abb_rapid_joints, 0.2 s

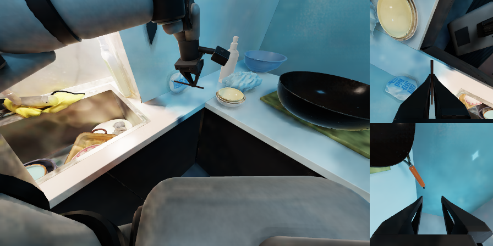R joints 59 49 128 -149 -21 38 -72, 215 -536 236, 49 -86 -13, 19 -4 98, 41. L joints -85 50 -54 -124 9 44 -84, 441 26 126, 11 -17 -98, -92 36 -16, 5. Torso joints 359. Base. Camera 63 61 311, 70 -1 -72, -1 -100 0
T_ROB_R: MoveAbsJ [59.5,49.3,128.2,-149.4,-20.7,38.2,-71.7], vmax, fine, tool0;
T_ROB_R: g_MoveTo 41.2;
T_ROB_L: MoveAbsJ [-85.0,49.6,-53.7,-124.0,9.4,43.7,-84.3], vmax, fine, tool0;
T_ROB_L: g_MoveTo 4.7;
Set_torso [359.3];
Set_base [0.0,0.0,0.0];

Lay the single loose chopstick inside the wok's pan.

T_ROB_R: g_MoveTo 41.9;
T_ROB_L: MoveAbsJ [-84.9,46.0,-53.2,-123.6,8.9,43.1,-83.0], vmax, fine, tool0;
T_ROB_L: g_MoveTo 0.0;
